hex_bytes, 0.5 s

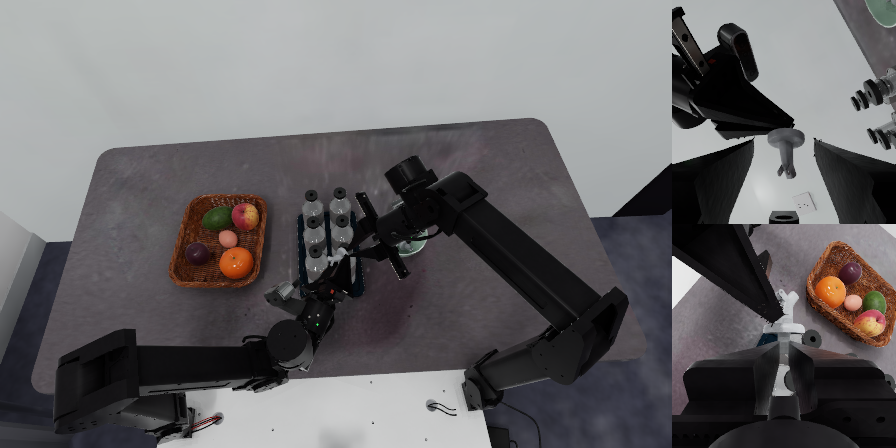R 21 666 337, -70 71 -9, -46 -36 81, 7. L -1 666 313, 40 -7 91, -42 87 25, 52. Camera 920, -1 86 51, 100 1 0

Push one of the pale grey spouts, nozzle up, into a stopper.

800800800800800800FFF80280687F7E17D5810685
